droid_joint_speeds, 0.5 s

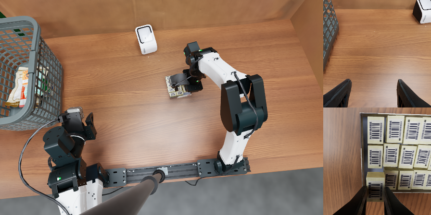R joints 12 115 81 -57 -8 -84, 359 -153 56, 0 13 -99, 99 11 2, 19. L joints 14 22 23 -32 10 6, 225 269 183, 86 1 -50, 1 -100 -1, 51. Camera 20 -10 824, 32 -2 -95, -9 -100 -1

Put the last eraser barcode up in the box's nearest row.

[-0.02, 0.03, -0.02, 0.02, 0.01, -0.02, 0.88, 0.00, 0.00, 0.00, 0.00, 0.00, 0.00, 0.49]
